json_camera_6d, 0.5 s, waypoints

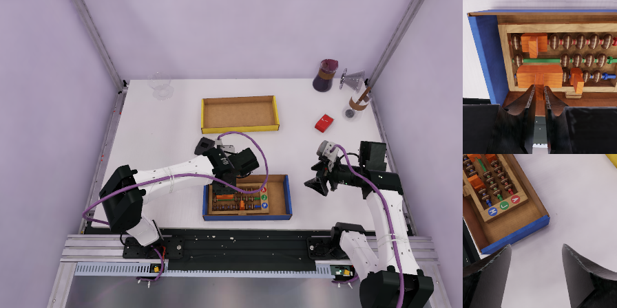R 251 68 869, -76 -12 63, 48 -76 43, 58. L -23 125 927, -1 14 99, 100 -2 1, 10. Camera 966, -2 -49 -87
{"right": {"position": [0.251, 0.068, 0.869], "rotation": [-0.430, -0.634, -0.642, 0.480, -0.763, 0.432], "gripper": 0.058}, "left": {"position": [-0.023, 0.125, 0.927], "rotation": [-0.018, -0.989, 0.144, 1.000, -0.016, 0.013], "gripper": 0.010}}

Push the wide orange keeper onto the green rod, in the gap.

{"right": {"position": [0.251, 0.069, 0.869], "rotation": [-0.423, -0.647, -0.634, 0.482, -0.754, 0.447], "gripper": 0.058}, "left": {"position": [-0.020, 0.132, 0.944], "rotation": [-0.021, -0.989, 0.145, 1.000, -0.019, 0.014], "gripper": 0.000}}
